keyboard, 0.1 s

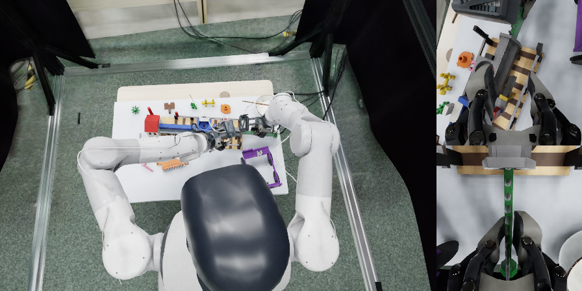R 177 1200 487, -31 95 -4, 4 6 100, 9. L 43 1127 443, 65 63 43, 34 27 -90, 43. Camera 1235, 0 94 34, 100 0 0

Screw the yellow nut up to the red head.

R> a2 x9
